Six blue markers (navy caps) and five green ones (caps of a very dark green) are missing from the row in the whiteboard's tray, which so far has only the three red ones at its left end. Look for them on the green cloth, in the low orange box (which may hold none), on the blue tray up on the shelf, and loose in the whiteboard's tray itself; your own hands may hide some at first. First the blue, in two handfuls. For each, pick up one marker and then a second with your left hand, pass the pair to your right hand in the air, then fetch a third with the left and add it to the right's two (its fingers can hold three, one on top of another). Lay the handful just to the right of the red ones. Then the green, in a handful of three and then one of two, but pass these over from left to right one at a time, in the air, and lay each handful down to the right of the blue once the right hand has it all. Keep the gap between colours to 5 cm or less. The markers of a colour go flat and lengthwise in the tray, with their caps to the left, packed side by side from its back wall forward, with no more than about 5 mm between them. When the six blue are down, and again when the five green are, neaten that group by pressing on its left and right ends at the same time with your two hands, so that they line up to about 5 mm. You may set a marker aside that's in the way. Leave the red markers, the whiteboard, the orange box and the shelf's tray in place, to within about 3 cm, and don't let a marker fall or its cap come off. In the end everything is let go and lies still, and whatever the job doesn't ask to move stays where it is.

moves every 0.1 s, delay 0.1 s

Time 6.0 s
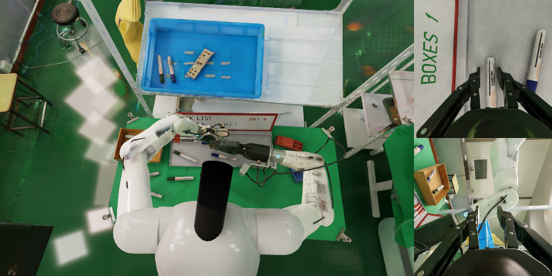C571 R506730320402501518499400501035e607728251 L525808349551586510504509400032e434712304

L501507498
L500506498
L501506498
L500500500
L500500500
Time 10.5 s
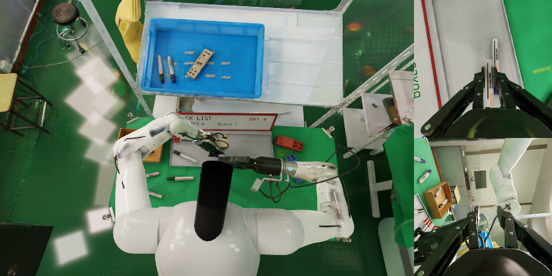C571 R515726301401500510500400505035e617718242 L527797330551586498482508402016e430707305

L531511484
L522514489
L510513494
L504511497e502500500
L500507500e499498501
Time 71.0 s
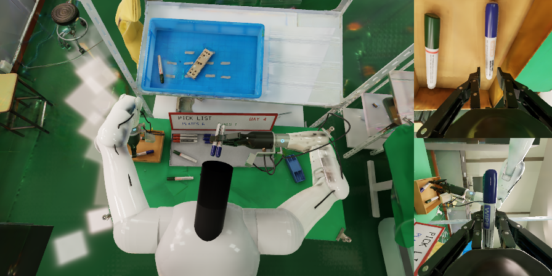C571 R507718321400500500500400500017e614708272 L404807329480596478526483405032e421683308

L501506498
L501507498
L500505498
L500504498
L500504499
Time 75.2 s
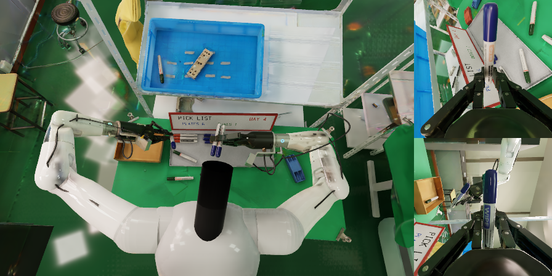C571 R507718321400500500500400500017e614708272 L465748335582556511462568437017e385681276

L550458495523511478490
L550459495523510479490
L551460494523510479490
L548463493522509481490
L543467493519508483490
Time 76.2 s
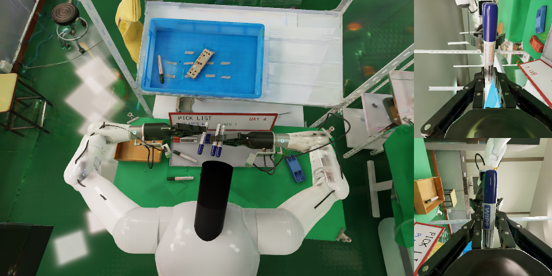C571 R507718321400500500500400500017e614708272 L502718330600500503500600499017e393702281

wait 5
R500500500500500500514 L504499499
R500500500500500500514 L507499499
R500500500500500500512 L512500498
L516501498
L516500497
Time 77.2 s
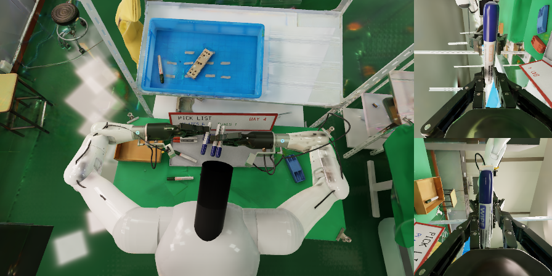C571 R507718321400500500500400500029e614708272 L506718330600500503500600500017e393702281

L512501498
L507501499
Re503494500 L503501499
R500500500500500500493e503494500
R500500501500500500493
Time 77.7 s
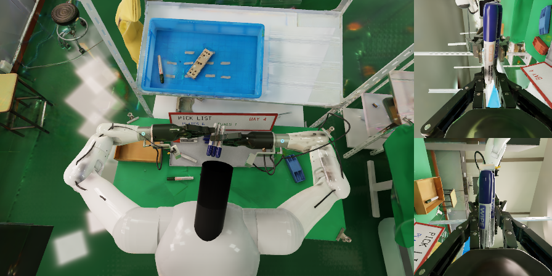C571 R507718321400500500500400499029e614707272 L511717329600500503500600500017e392702280

R500500500500500500494
hold
hold
hold
hold
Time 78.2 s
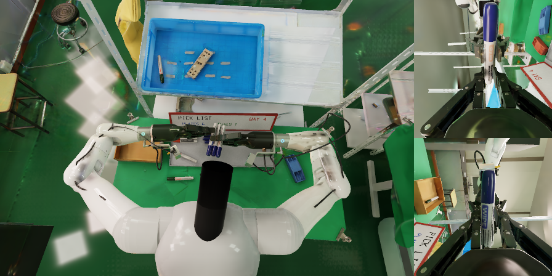C571 R507718321400500500500400500023e614707272 L511718329600500503500600499017e392702280

L499500500
L497500501
R500500500500500500478 L497500501
R500499500500500500478
R500500500500500500484
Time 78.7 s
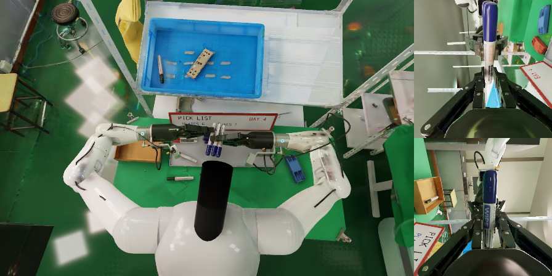C571 R507718321400500500500400500017e614707272 L510718329600500504500600499017e392702280

R500500501500500500484
R500500501500500500485
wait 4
L501500499500500500531
L501500499500500500531
L500500500500500500526
L499501502500500501508
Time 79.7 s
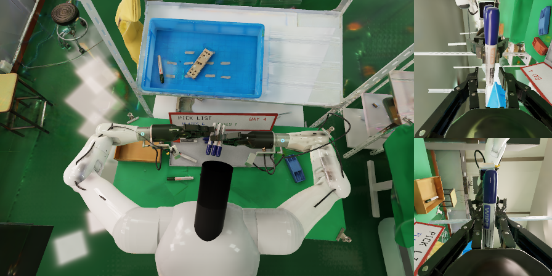C571 R507718321400500501500400500017e614707272 L510718329600500503500600499045e392702280

hold
hold
hold
hold
L498501500
L495500501
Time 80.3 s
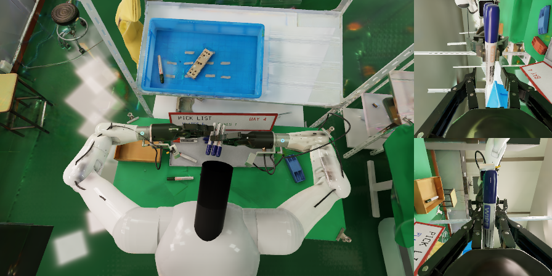C571 R507718321400500501500400500017e614707273 L509718329600500503500600499046e392702281

L487501503
L480502504
R500505501499500497490 L475512505499500506460
R501509503498500494490 L473521504499500511460
R505521510495501486490 L474536504499499518466
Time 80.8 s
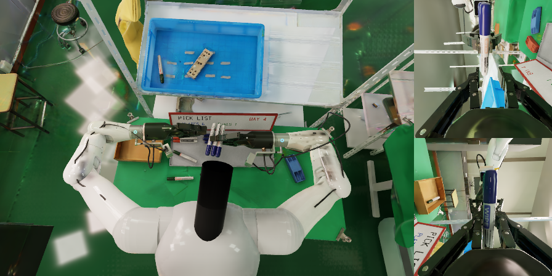C571 R506719321400503500497400500017e614705273 L501721331600506503494600498025e392700281

R507532516493502480490 L477549502499499523485
R511542521492504473490 L478555502499500526500
R513549523490505468490 L479558501499501527500
R513550524490507467490 L479559501500502527500
R511550522490507467490 L478559502500502526500
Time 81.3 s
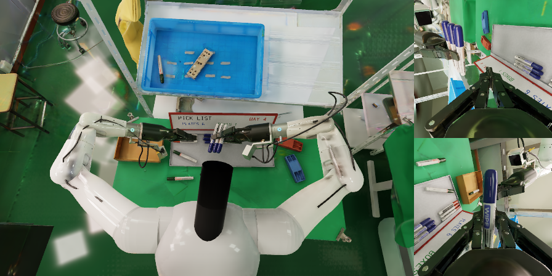C571 R511741331414551502451416523017e615689281 L488752331586551501449586495000e390687283

R508550518489509468490 L481559504500502526500
R507548516489511470490 L484559505500502526500
R506546510488514473490 L491558508501502525500e521493525
R505545506486516474490 L496559510501502525500e529497531
R503544500486519478490 L501551509501502521500
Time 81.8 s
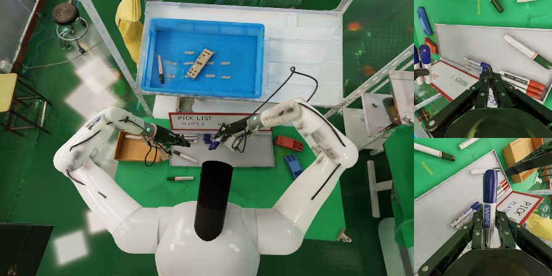C571 R515765337451587500428460556017e601674296 L481783333554584499416554493000e397681292

R502543495486523481490 L502544507501502517500
R502543489486526485490 L502529506502502512500
R499541487487528488490 L503517503502502507500
R500542485487529490490 L501507503501501503500
R499543483487530492490 L500502502
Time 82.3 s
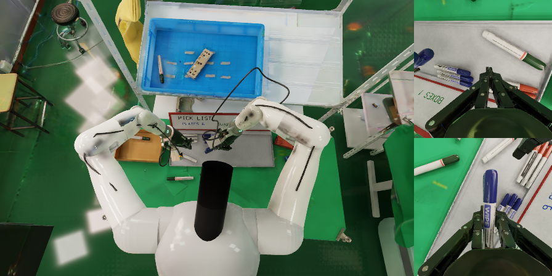C571 R515785332473596494456493589017e584672307 L481797335538593499407538496000e408681301

R499539484489527493490
R500535485491524494490
R499525490494517496490
R500517493496511498490
R500508498498506499490e499510500
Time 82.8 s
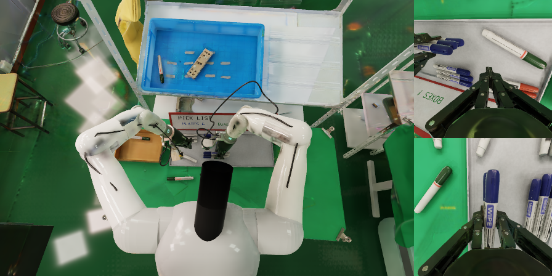C571 R515801325479597488497511599017e576679310 L481797335537593499407537496000e409681301

R501503500e500507499
hold
hold
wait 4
R500504501
R500507501
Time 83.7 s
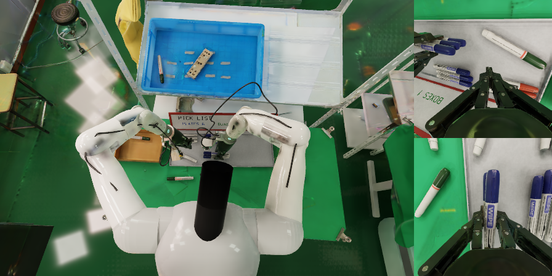C571 R515803325479597488500513599017e575682310 L481797335537593499407537496000e409681301

R500511502
R500513503
R500510501
R500506500
R500502500500500500514
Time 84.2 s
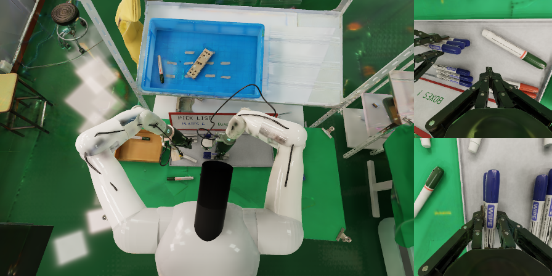C571 R515807326479597488500513599017e574685310 L481797335537593499407537496000e409681301

R501501500500500500507
R501501500500500500505
hold
hold
hold
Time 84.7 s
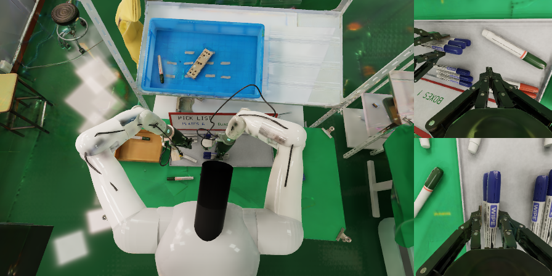C571 R515808326479597488500513599024e574685310 L481797335537593499407537496000e409681301

R501497500
R501494501
R500491501
R500489501e504499499
R499491505501500500500e504501499
R501496509503500500500
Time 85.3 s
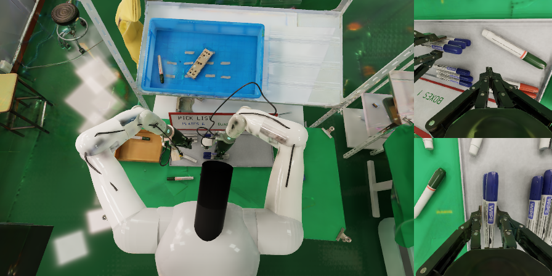C571 R515804327479597488500512599024e575684310 L481797335537593499407537496000e409681301

R501499510503500500500
R500499512503500500500
R500499514503500500500
R499499515504500500500
R499499515504500500500
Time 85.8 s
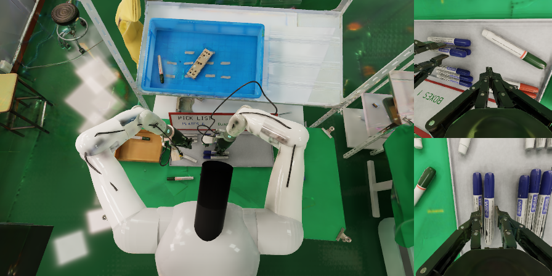C571 R515804333479598494501507600024e575684310 L481797335537593499407537496000e409681301

R499499515504499500500
R500498518504499500500
R499498521505500500500
R499495518505500500500
R499493513504500500500e502501499
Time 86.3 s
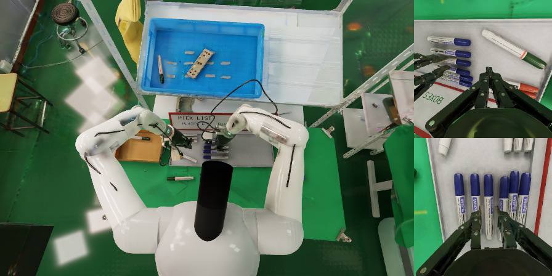C571 R515803341479598500500500600024e575684310 L481797335537593499407537496000e409681301

R500494491498500500477e504502499
R501497471494500500477
R500500457491500500487
R499500454490500501500
R500501462491500500500
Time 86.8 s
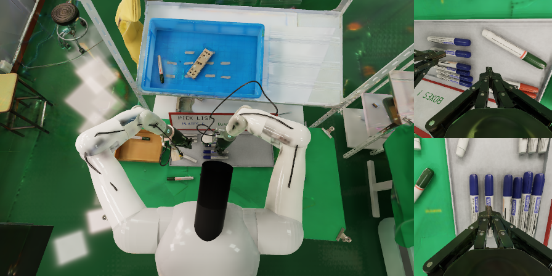C571 R515802328479597492499509600000e577684310 L481797335537593499407537496000e409681301

R500501472493500500500
R499500486497500500500
R499499495
hold
hold
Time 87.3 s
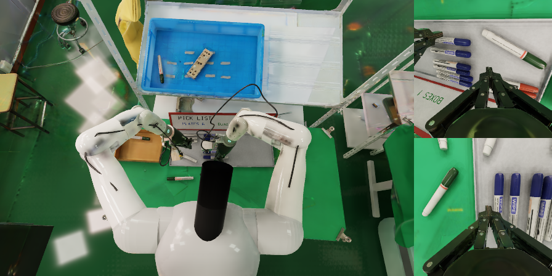C571 R515802321479597486499515599000e577685309 L481797335537593499407537496000e409681301

hold
R500504500
R500508498
R500513498
R500515500
R501511507501500500500
